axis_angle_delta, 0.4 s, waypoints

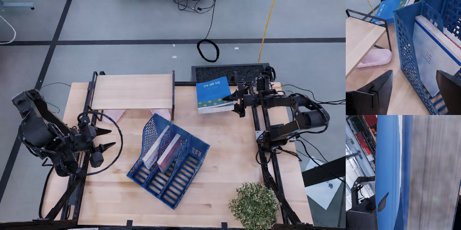R 186 -252 119, 1 97 -24, -39 -21 -90, 44. L -67 217 323, 38 -72 -59, -89 -46 -2, 43. Camera -310 -36 1041, 42 4 -91, 2 -100 -3

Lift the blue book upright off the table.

right position: -0.8 1.0 1.6; rotation: -0.98 -0.20 0.01 11.5; gripper: 0.0
left position: 0.0 0.0 0.0; gripper: 4.4
